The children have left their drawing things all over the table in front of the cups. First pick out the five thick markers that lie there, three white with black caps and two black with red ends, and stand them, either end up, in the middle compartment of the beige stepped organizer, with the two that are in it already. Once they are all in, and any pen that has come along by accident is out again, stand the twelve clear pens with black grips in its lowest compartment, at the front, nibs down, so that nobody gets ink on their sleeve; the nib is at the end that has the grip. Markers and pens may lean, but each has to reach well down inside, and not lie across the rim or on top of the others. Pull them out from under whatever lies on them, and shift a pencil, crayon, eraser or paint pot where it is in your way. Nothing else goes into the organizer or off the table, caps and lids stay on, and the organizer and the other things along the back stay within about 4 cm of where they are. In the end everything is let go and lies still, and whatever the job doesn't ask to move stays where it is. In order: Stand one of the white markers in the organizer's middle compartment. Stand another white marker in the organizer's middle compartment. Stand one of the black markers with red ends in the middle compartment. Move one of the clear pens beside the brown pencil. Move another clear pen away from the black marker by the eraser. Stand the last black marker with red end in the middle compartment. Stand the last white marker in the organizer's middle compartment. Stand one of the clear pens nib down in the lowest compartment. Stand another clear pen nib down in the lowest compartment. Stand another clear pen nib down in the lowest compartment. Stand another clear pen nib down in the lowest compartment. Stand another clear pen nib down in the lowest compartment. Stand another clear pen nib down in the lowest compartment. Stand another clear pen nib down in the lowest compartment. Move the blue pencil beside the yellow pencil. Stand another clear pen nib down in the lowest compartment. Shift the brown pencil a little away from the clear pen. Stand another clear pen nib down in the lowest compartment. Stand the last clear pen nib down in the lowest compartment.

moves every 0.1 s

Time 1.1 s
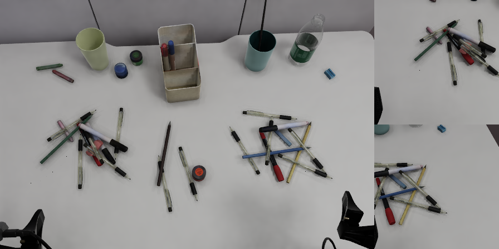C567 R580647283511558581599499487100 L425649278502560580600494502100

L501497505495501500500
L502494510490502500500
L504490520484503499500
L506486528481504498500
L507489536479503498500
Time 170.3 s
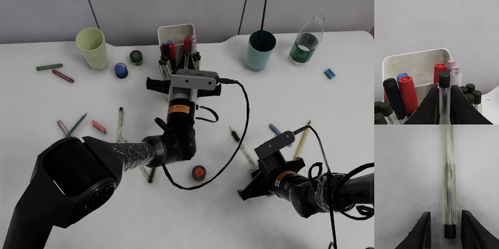C567 R541705312476586544588500548021 L500669369508511599600504491008

R499502506500501500479 L502514501
R500501505500501500492 L501513501501499499493
R500501504499501499492 L501512501
R501496502497501500492 L501509500500499500514
R502491500494501500492 L502505500500500500514
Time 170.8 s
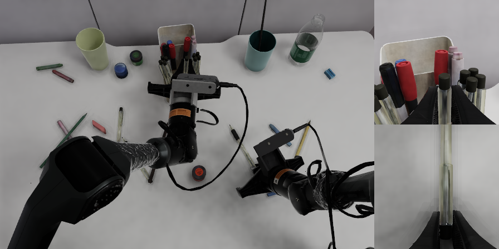C567 R541705313476587544588500547008 L500674370506511599600504493016

R503485497490501500492 L502503499500501500510
R503480496487500500492 L501502499
R503477496484500499492 L500498496
R503475495482499499492 L500493493
R503476495481500499492 L499482486501503499500
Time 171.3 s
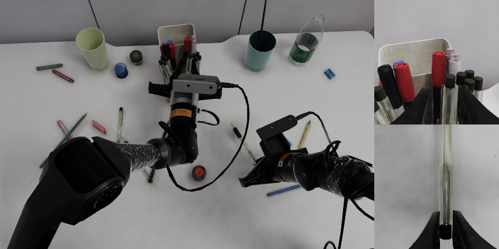C567 R541696312477593527589509545008 L501673369507511599600503492021

R503477495482500499492 L497472480501503499500
R501481496490493497492 L493467475500504498500
R500483498499486495492 L490466472499506498500
R500489499502486496492 L491478480498505498500
R500489501505484495492 L485486480496505499500
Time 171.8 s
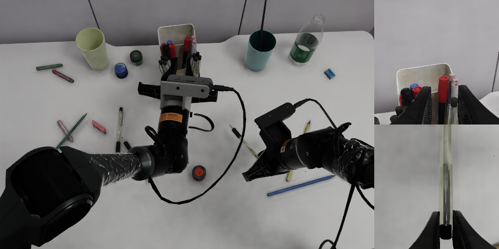C567 R542690312479596517585509552008 L497659360512509599599500488021

R498487502506482495492 L480490478493507499500
R498488502505485496492 L482494481493506500500
R498486503506484495492 L478494482493505499500
R497484503508482495492 L472495481493505499500
R498486502507484496492 L475498484494504499500
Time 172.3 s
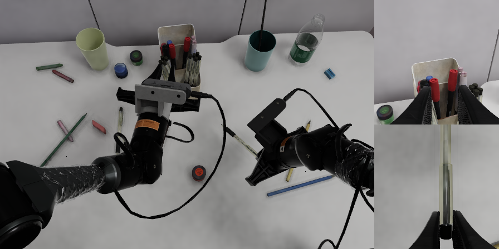C567 R541686313479595522572500570008 L488653352518515597598496483021

R497484504507484495492 L473499484493503498500
R496481505508483495492 L469499482493503498500
R497484504507485496492 L474501485494503499500
R496482505508484495492 L472502484494502499500
R495480506509483494492 L468502482493501498500
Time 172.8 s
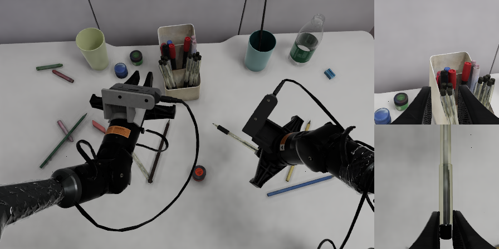C567 R539680315479594528556488582008 L477650346520520596598492481021

R496482505508486495492 L473503485494501499500
R495481506509485495492 L471504485494501498500
R494479507509484494492 L467504483494500498500
R495482506508486495492 L473505485494500498500
R495480508509485494492 L471506484494499498500
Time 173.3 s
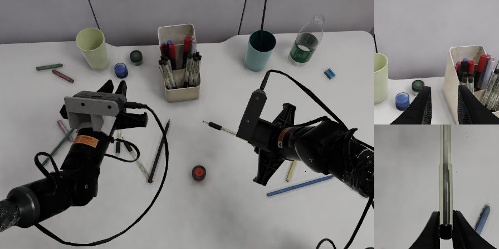C567 R536674318478591535538475589008 L465649340520524595598486483021

R493477509510484494492 L466506483494498498500
R494480507508487494492 L472507485495499498500
R493478509509486494492 L471507485495498498500
R491475511510484492492 L468507484495497498500
R488471515513481491492 L465507482495496497500
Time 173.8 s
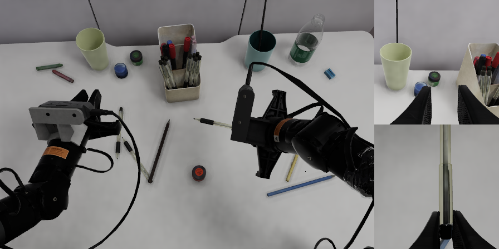C567 R532666322476588542516461591008 L452648334517527595597481488021

R487469517514480490492 L465508483495496497500
R486469518514480489492 L468509484495496497500
R485470519513480488492 L471509484495496497500
R483471521513481488492 L474509485495496497500
R482473522513482487492 L475509486494496497500
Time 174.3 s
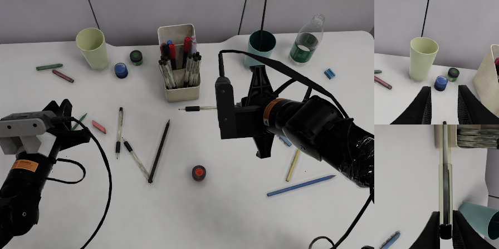C567 R525653331474581553486443581008 L439647329511529595597474497021

R480473524513482486492 L477509487494496498500
R479474526513483486492 L479510487494496498500
R487483517508489490492 L487510490495497499500
R486484518508489489492 L488510491495497499500
R484483521509488487492 L486509491495497499500
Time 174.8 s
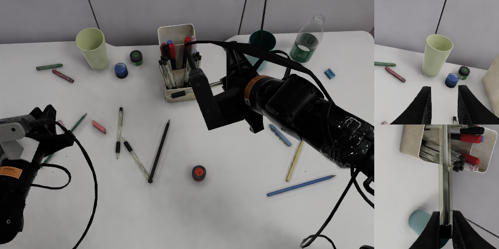C567 R517645340473576559462435566008 L432647326506531595596471503021

R480481525512485485492 L484510490494496498500
R479482526512485483492 L485510489493496498500
R480484525512486482492 L487510490493497499500
R481486524512486481492 L488510490493497499500
R483489522511486481492 L489508492493497498500
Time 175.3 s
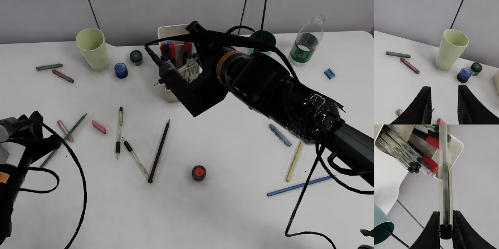C567 R507638350475570567436436543008 L426649323502537593594469511021

R485490521511487481492 L489506493494497498500
R486493519511488480492 L491505494494498499500
R487494519511488479492 L491503494494498499500
R489495517510488479492 L492503495494498499500
R490496516510488478492 L492503495493498499500
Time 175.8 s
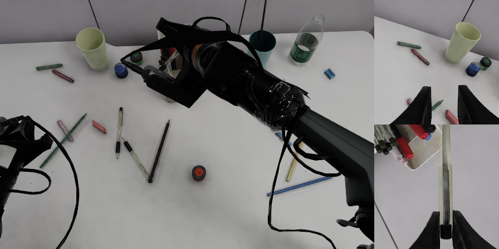C567 R500636358479565573415450520008 L422650321499543590593467517021

R492497514509489478492 L493503495493498499500
R492497514509490478492 L494503495493498499500
R496498509506494485492 L496503496495499500500
R498498508506494484492 L498502497497500500500
R498498507506493484492 L499502498
